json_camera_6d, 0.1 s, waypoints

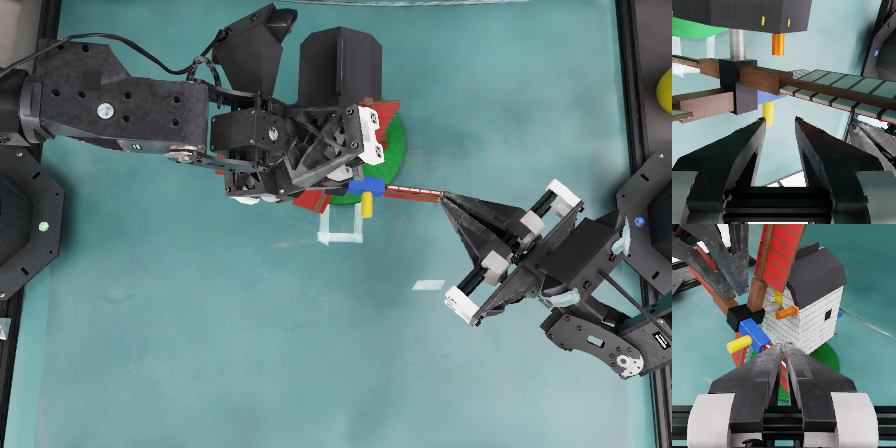R 114 -22 586, -70 -64 33, 70 -70 14, 0. L 9 -49 591, 56 11 82, 82 -22 -53, 21. Camera 786, -2 -22 -98
{"right": {"position": [0.114, -0.022, 0.586], "rotation": [-0.143, -0.326, -0.935, 0.703, -0.698, 0.136], "gripper": 0.000}, "left": {"position": [0.009, -0.049, 0.591], "rotation": [-0.122, -0.969, 0.213, 0.819, -0.220, -0.530], "gripper": 0.021}}

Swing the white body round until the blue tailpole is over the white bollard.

{"right": {"position": [0.112, -0.022, 0.583], "rotation": [-0.139, -0.329, -0.934, 0.704, -0.696, 0.141], "gripper": 0.000}, "left": {"position": [0.010, -0.045, 0.565], "rotation": [-0.095, -0.971, 0.217, 0.835, -0.197, -0.514], "gripper": 0.022}}
